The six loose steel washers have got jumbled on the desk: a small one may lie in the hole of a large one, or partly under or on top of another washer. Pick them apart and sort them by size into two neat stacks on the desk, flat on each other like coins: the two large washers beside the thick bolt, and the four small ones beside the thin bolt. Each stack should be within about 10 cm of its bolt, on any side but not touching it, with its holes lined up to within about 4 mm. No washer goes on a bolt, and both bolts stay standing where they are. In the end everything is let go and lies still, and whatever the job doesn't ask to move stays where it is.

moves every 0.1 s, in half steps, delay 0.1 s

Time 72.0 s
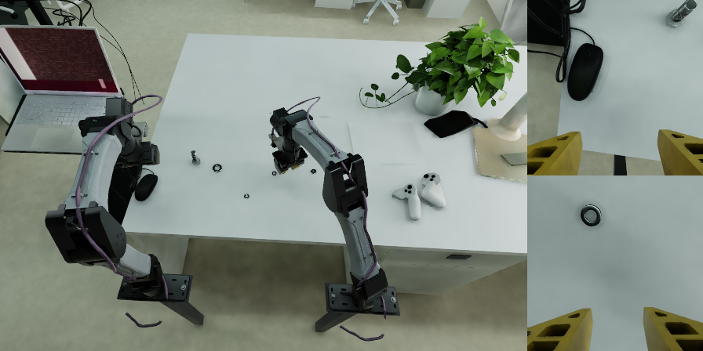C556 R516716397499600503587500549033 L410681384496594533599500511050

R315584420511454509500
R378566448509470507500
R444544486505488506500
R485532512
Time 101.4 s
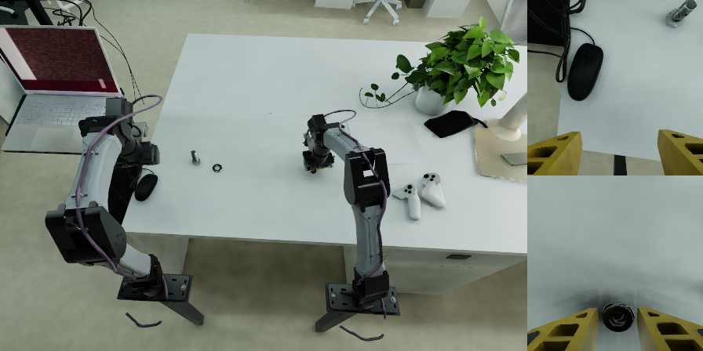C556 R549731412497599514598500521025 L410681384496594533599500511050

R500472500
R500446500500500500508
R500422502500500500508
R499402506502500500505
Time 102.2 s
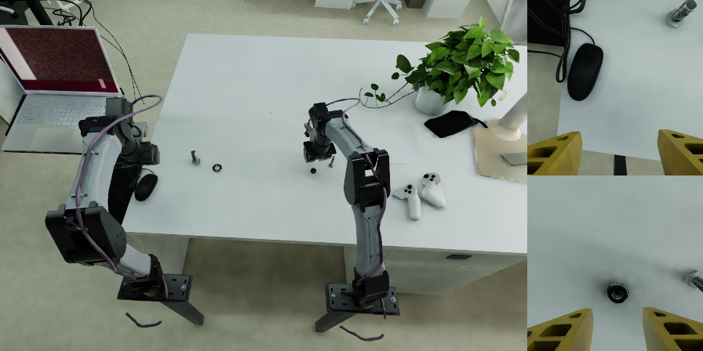C556 R549719414497599514598500521032 L410681384496594533599500511050

R501466492
R500466498
R500466500
R498466504506500501500
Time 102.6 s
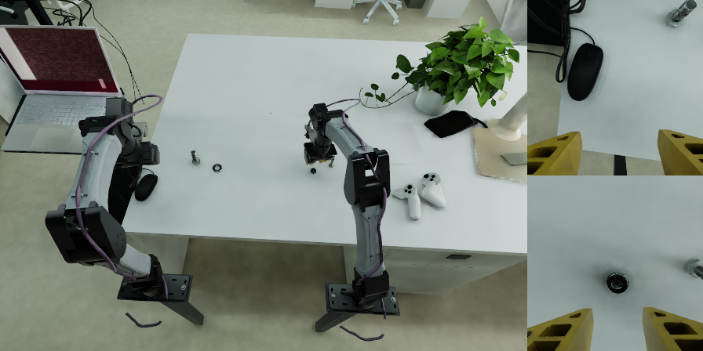C556 R549719411498599511598500521032 L410681384496594533599500511050

R499468506508500501500
R499474506506500501500
R498488504
hold
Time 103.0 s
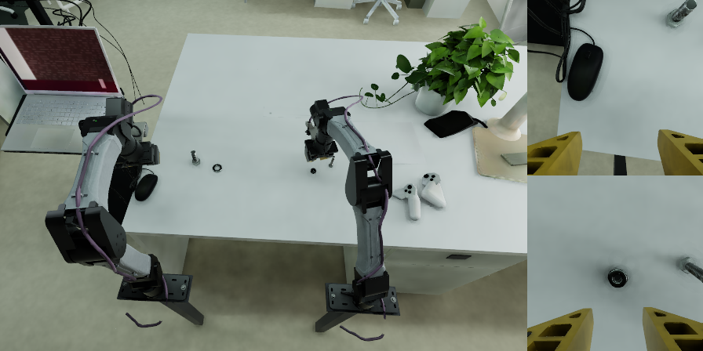C556 R549715412497599514598500521032 L410681384496594533599500511050

R500508498
R500510498
R500510498
R500510498
R500508498
R500508498
R502508498
R502508498
R502508498
R502508498
R502508498
R502508498
R502508498
R502508498
R502508500
R500506500
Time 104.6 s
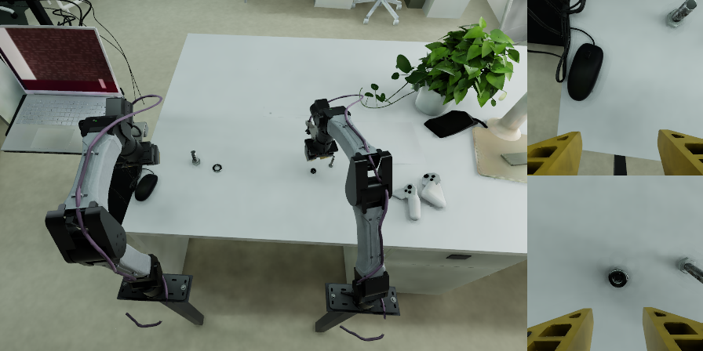C556 R549714412497599514598500521032 L410681384496594533599500511050

R500504500
R500504500
R500504500
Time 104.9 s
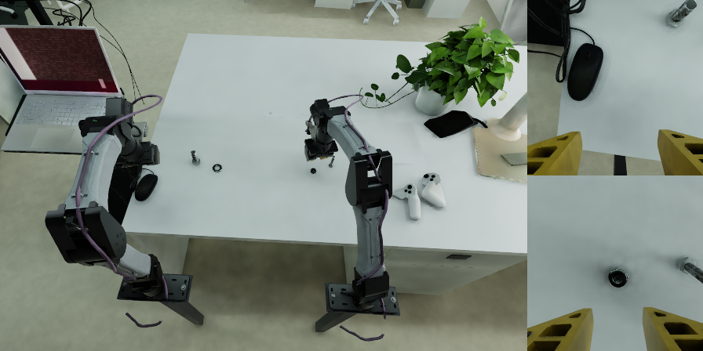C556 R549714412497599514598500521032 L410681384496594533599500511050

done
